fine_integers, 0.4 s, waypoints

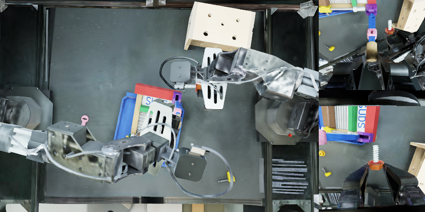R 84 -129 223, -7 19 -98, 100 -3 -8, 26. L -20 -52 335, 23 -55 -81, 91 -18 38, 22. Camera -4 -1 859, 5 -2 -100, 1 -100 2
8383,-12885,22316,-21286,-20471,-1141,2624,-2049,-5192,33491,20244,15011,-1978,2201

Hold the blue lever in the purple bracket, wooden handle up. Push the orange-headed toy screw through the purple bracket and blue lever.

4015,-14740,17518,-22273,-18292,-1476,0,-2047,-5189,33500,20235,15007,-1976,0
